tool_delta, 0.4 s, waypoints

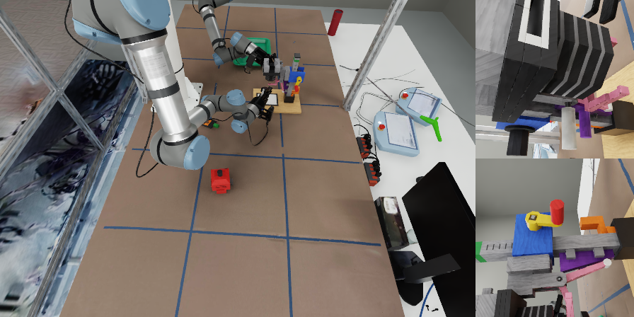R 180 857 1029, 54 0 84, -3 100 2, 18. L 244 847 1182, 80 32 -51, -37 93 1, 0. Camera 1005, 1 82 57, 100 -1 0

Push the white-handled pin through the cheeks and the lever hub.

R500500500500500500501 L509499505500500500500
